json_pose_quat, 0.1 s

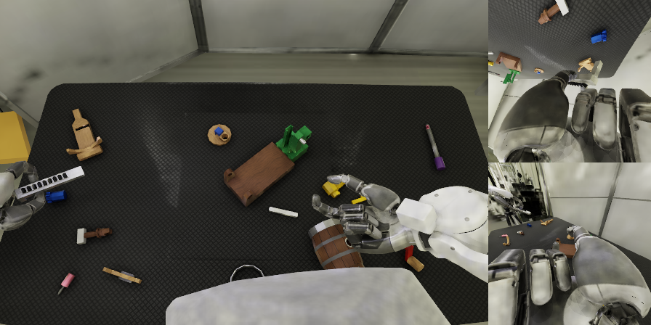R 396 -94 200, 51 84 17, 48 -44 76, 37, tips -43 -74 200, -39 -117 200, -18 -77 99, 1 -78 93, 19 -85 82. L 411 464 158, 37 -10 -92, 81 52 27, 18, tips -43 85 194, -44 111 196, -21 74 101, -1 77 95, 18 83 84. Camera 176 52 786, 42 0 -91, 1 -100 0
{"right": {"position": [0.396, -0.094, 0.200], "rotation": [0.057, -0.376, -0.525, -0.762], "gripper": 0.037, "thumb": [-0.043, -0.074, 0.200], "index": [-0.039, -0.117, 0.200], "middle": [-0.018, -0.077, 0.099], "ring": [0.001, -0.078, 0.093], "little": [0.019, -0.085, 0.082]}, "left": {"position": [0.411, 0.464, 0.158], "rotation": [0.187, 0.488, 0.851, 0.049], "gripper": 0.018, "thumb": [-0.043, 0.085, 0.194], "index": [-0.044, 0.111, 0.196], "middle": [-0.021, 0.074, 0.101], "ring": [-0.001, 0.077, 0.095], "little": [0.018, 0.083, 0.084]}}

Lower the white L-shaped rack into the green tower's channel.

{"right": {"rotation": [0.057, -0.376, -0.524, -0.762], "gripper": 0.039, "thumb": [-0.042, -0.075, 0.200]}, "left": {"position": [0.470, 0.363, 0.170], "rotation": [0.241, 0.614, 0.748, 0.069], "gripper": 0.000, "thumb": [-0.044, 0.084, 0.194]}}
